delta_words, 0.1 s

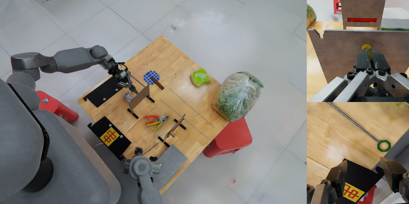R -90 1017 111, -14 95 27, -19 24 -95, 52. L -91 941 439, 71 29 -64, -67 0 -74, 4. Camera 1111, 0 93 38, 100 0 0

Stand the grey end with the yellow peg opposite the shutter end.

R tipaway 0 close 1 L down 4 near 2 tipaway 0 close 4
